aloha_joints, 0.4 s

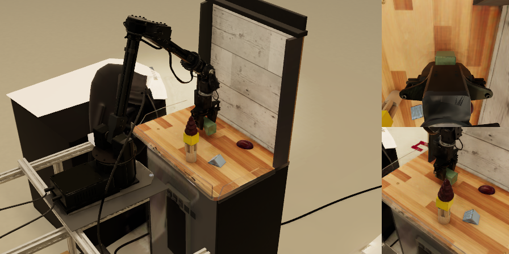R joints 12 20 20 3 50 -81, 323 67 37, 1 0 -100, 100 0 1, 30. Camera -432 -883 775, 51 68 -53, 80 -60 0
[0.202, 0.353, 0.342, 0.044, 0.875, -1.408, 0.57]

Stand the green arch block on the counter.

[0.206, 0.369, 0.335, 0.044, 0.878, -1.404, 0.00]
